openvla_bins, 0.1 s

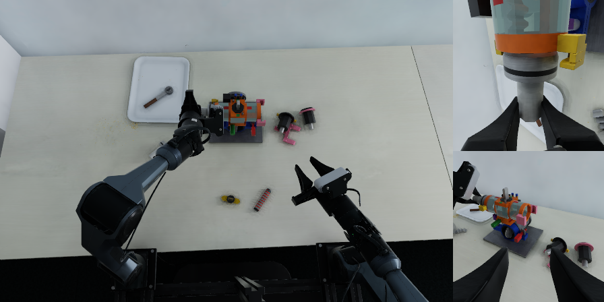R 207 38 824, -44 -73 52, 89 -42 17, 41. L -97 -118 947, 1 -42 91, 1 91 42, 25. Camera 993, 1 -34 -94

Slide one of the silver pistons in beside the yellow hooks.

128 128 128 128 128 128 107 130 128 128 128 128 128 0
